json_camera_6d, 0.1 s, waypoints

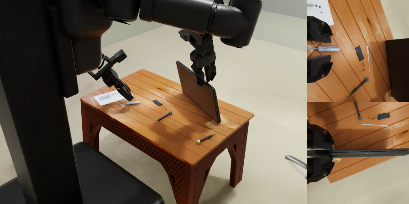R 213 -87 1279, 19 62 76, 87 -47 17, 17. L -109 -32 1460, 61 58 55, 25 52 -82, 30. Camera 800, 0 -85 -53
{"right": {"position": [0.213, -0.087, 1.279], "rotation": [-0.461, -0.627, 0.628, 0.867, -0.468, 0.169], "gripper": 0.017}, "left": {"position": [-0.109, -0.032, 1.460], "rotation": [0.755, -0.632, -0.173, 0.246, 0.518, -0.819], "gripper": 0.030}}

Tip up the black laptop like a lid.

{"right": {"position": [0.216, -0.087, 1.279], "rotation": [-0.462, -0.626, 0.628, 0.865, -0.474, 0.163], "gripper": 0.011}, "left": {"position": [-0.109, -0.032, 1.460], "rotation": [0.761, -0.628, -0.165, 0.247, 0.515, -0.821], "gripper": 0.030}}
